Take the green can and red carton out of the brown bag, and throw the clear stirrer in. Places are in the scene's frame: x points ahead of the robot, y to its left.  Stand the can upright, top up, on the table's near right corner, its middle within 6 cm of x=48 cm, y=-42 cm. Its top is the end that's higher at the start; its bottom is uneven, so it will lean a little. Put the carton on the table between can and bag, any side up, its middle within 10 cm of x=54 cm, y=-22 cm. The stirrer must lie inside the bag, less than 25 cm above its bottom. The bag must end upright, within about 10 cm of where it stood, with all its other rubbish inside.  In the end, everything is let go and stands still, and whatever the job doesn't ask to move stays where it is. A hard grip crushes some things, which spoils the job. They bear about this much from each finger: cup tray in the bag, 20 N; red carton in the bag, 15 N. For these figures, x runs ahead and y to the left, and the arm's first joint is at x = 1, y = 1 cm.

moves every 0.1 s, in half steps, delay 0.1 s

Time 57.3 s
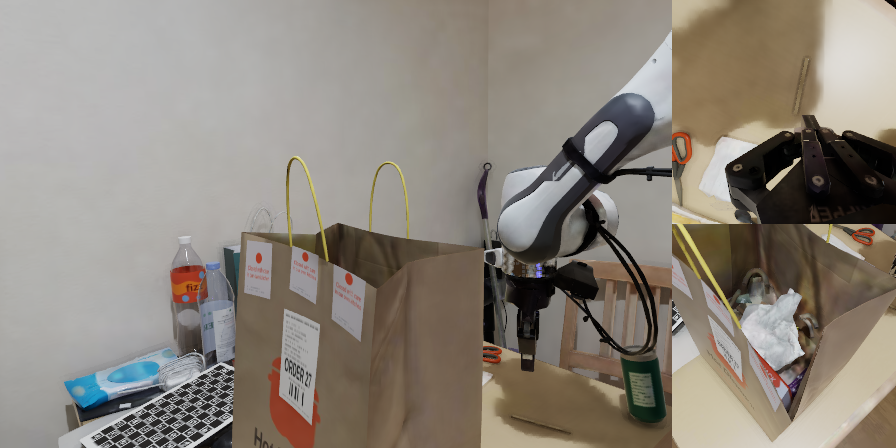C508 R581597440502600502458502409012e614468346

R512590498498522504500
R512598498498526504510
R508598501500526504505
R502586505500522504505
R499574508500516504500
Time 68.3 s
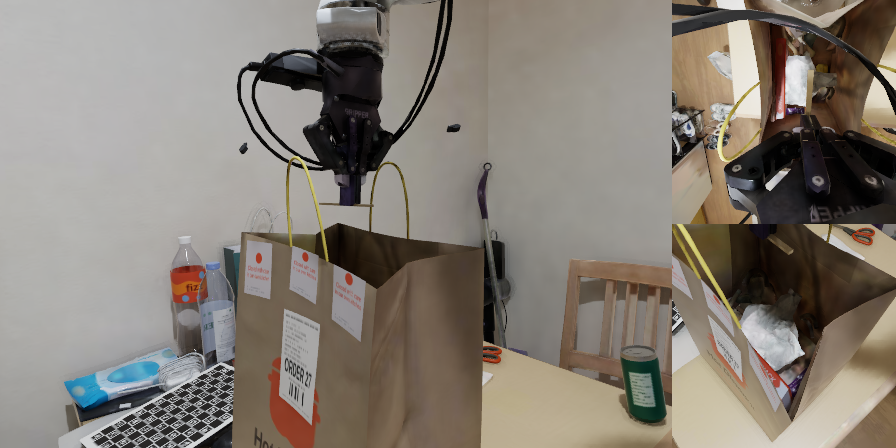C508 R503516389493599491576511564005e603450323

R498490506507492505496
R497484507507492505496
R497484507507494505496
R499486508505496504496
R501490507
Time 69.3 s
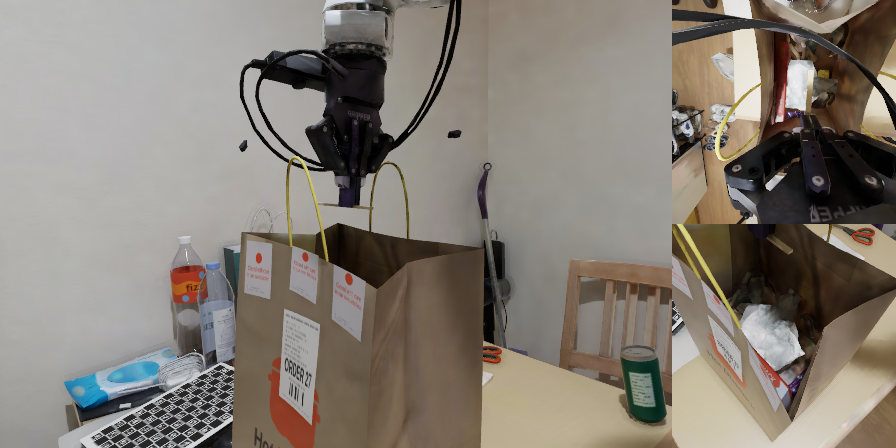C508 R503514390491599492574512566005e605450323

hold
hold
hold
hold
hold
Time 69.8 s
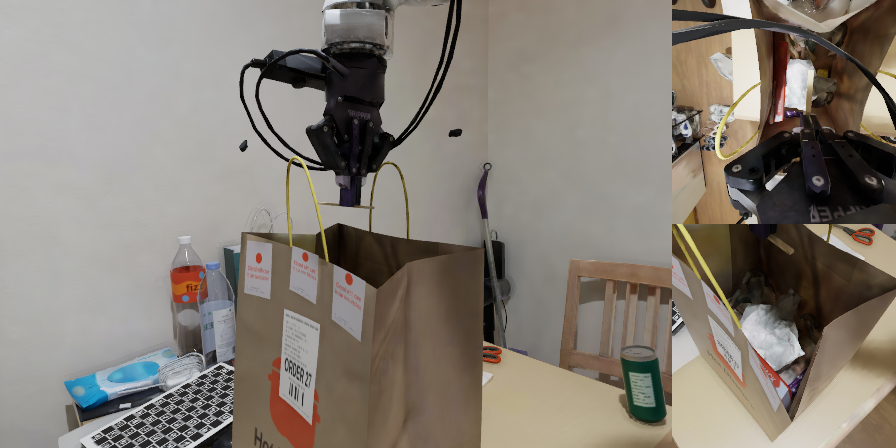C508 R503514390491599493574511566005e605450322

hold
R498522506507500499496
R498542510515502500496
R500566515522504499496
R507580518528504497496e516492487
R509588519530506496496e520494493
R506590516529508497496
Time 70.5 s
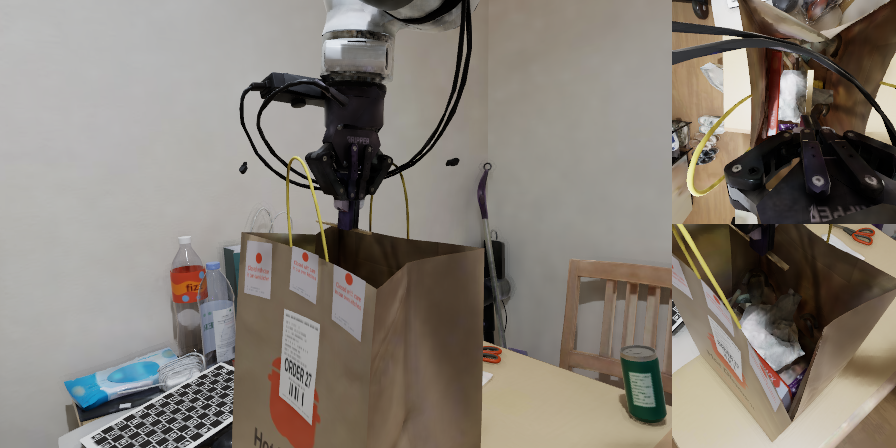C508 R503525393491599506574502568005e606449320

R498590514528508501496
R496590515527508503496
R494584515528510506496e504504511
R493578517528510506496e501506513
R488572517525512508496
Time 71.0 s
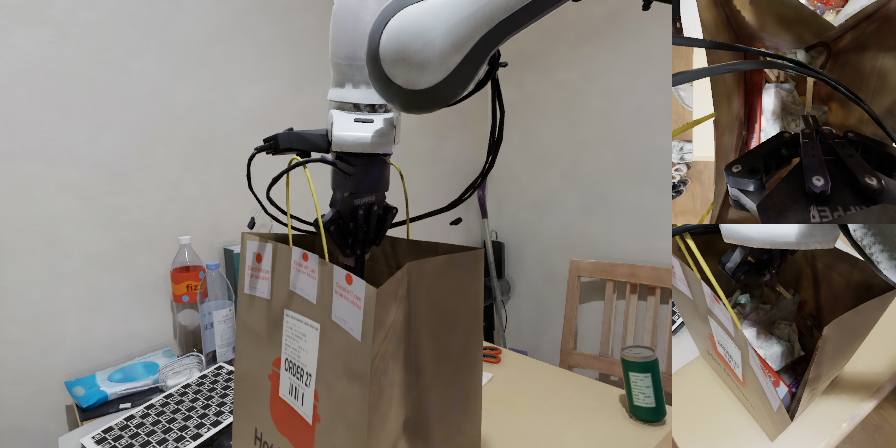C508 R504542397491597524574490566005e608449320

R482570516521510511496
R476566516518512514496
R472562514517512516496
R473544506509510515496
R474526500504508511496
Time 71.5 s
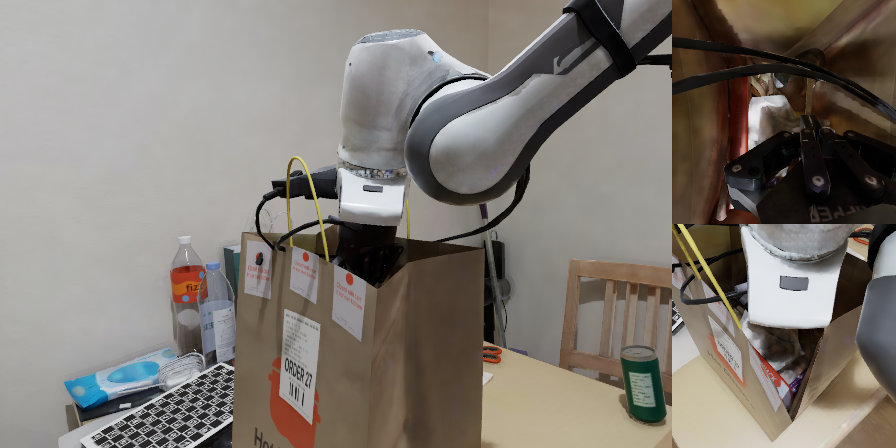C508 R504554401488592537577485562005e607449322

R476512496501506509516
R476504496499506506516
R476502494499506506515
R478504495499506506505
R481502498498506506500
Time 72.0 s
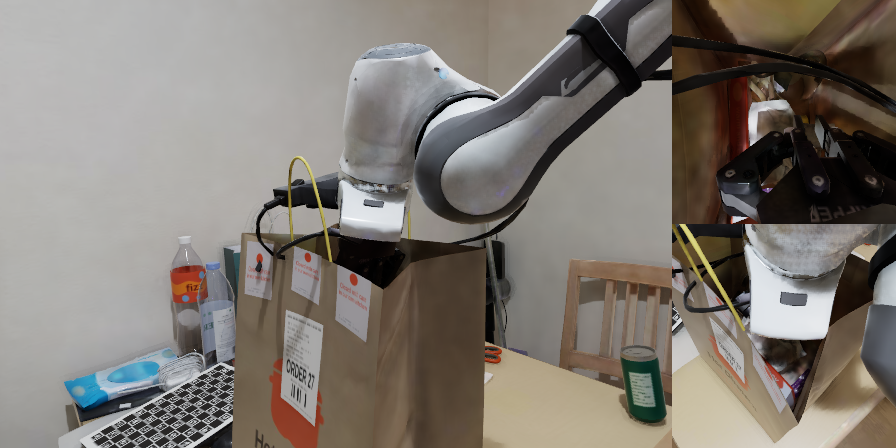C508 R503555400487592538578486561021e606450323

R485502500
R488500502
R494498504
R498498506
R500498504
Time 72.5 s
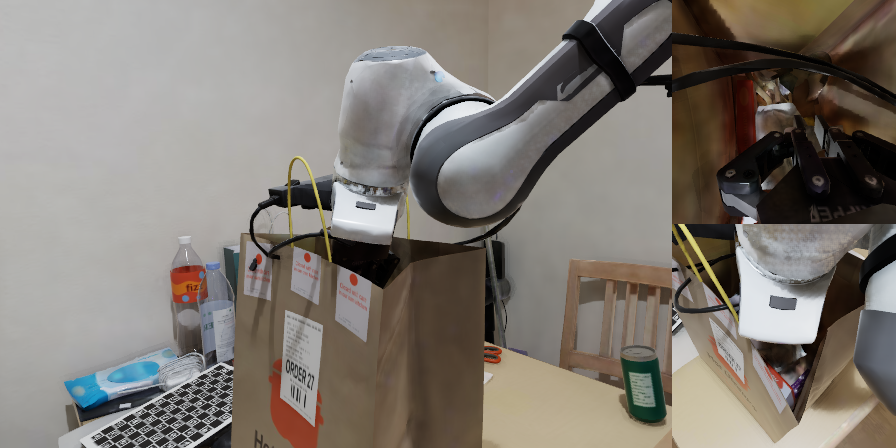C508 R501555400485592537579489560020e606451324

hold
hold
R503500497
R503500497
R503500499
hold
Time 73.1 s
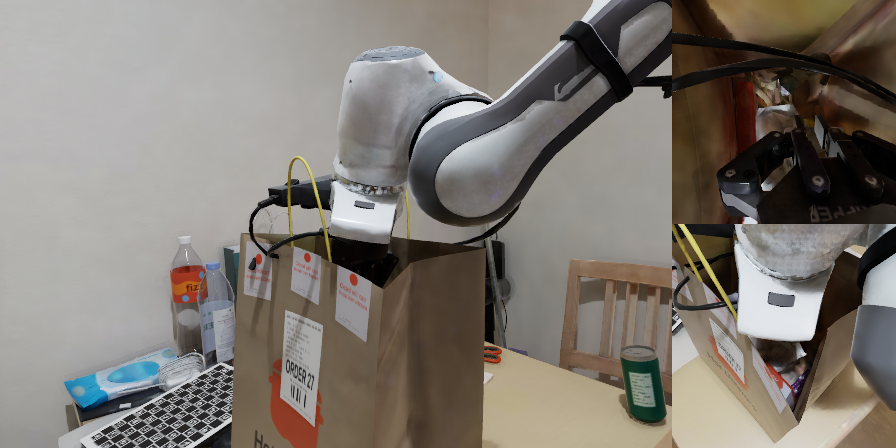C508 R501555400485592537580489560020e606451325

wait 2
R498506495497496503500
R493512491491492507500
R488520486485488509507
R484526482479484513507
R478526480475484518509
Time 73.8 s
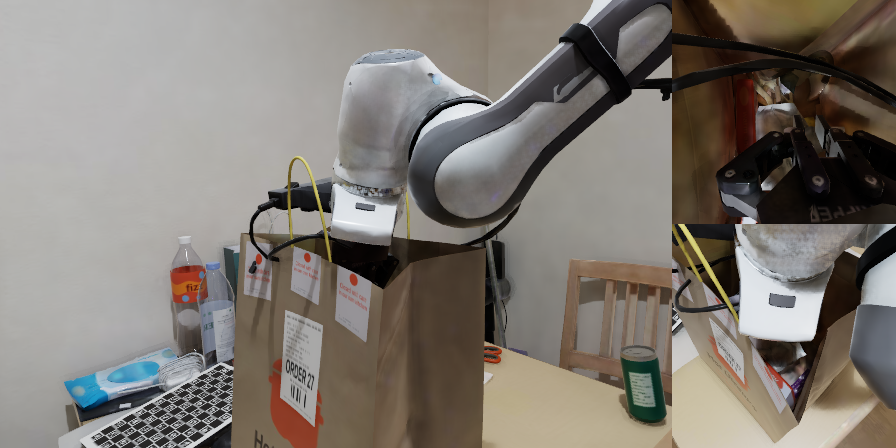C508 R501557400485592535578490561024e607452326

R476524479474484519500
R474522480473486521506
R472520479473486523500
R469516476473488523506
R467514475474488526500
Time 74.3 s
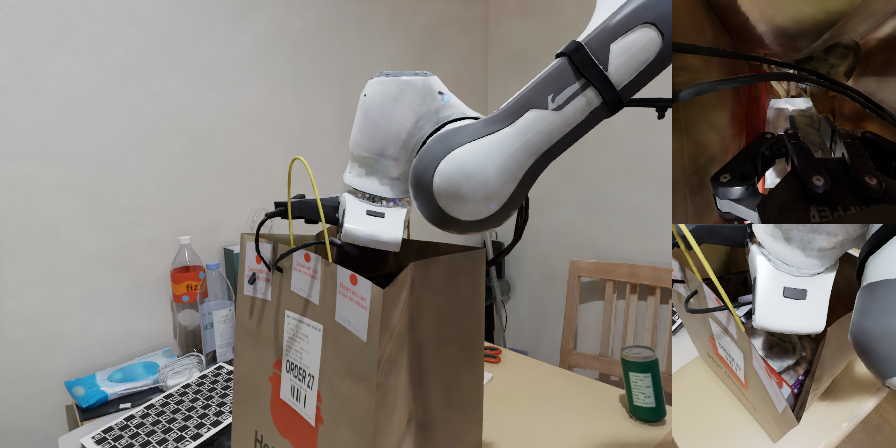C508 R499562397477595522574503567033e611457334

R467512471476492526505e550552561
R468510469475492528500e553554560
R473506467476494526500
R480504465475492522500
R489500460477492518500
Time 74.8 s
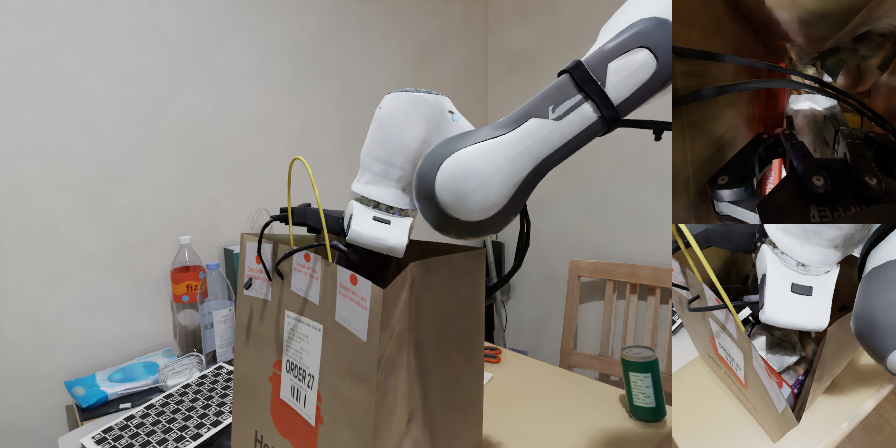C508 R495566392466594507571520567039e617464343

R496496455477492514500e554546536
R499494462483494510500e545534526
R501492472488494508500
R501492483493496506500
R502492486496496505500
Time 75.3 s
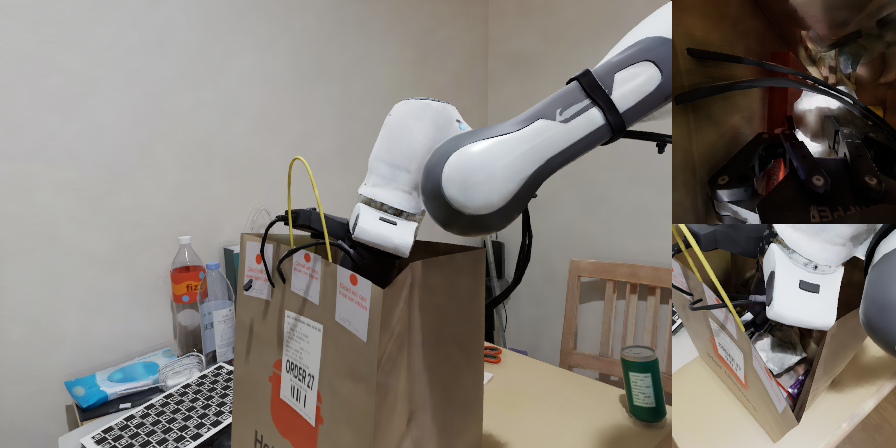C508 R494567388462593498569530566039e622469347

R503492488498496504500
R502490490
R504492491
R505496493
R502498496
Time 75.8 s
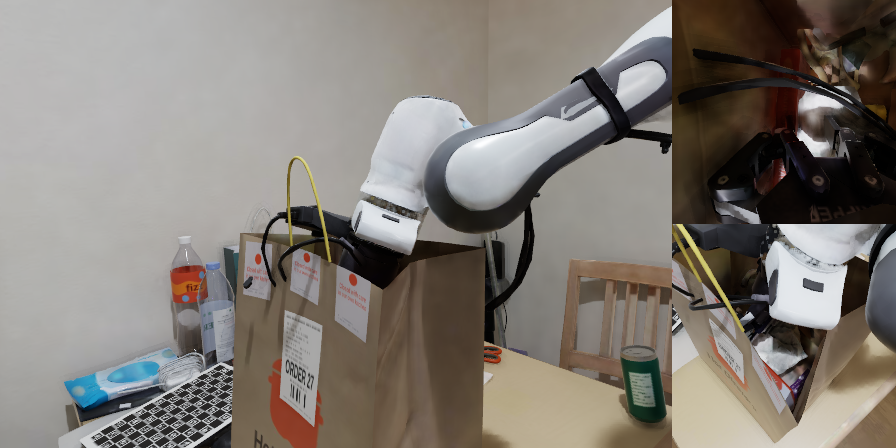C508 R494566387461592497568531566039e623470348

hold
hold
hold
hold
hold
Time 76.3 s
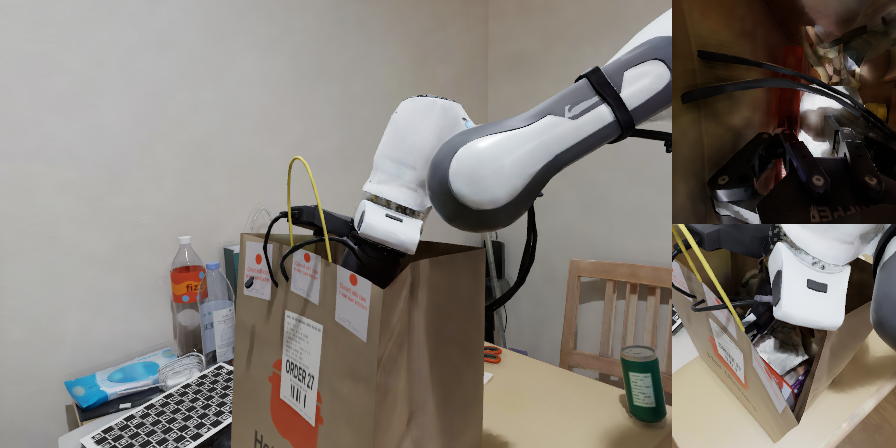C508 R495566386461592497567531567039e624470348

R501504498497504501500
R502508494496506500500
R502512494496506498500
R502516496496508498500
R501514498496508498500e502512510
R498512499496506498500e501512509
R498510510503506497500
R498508521509506495500
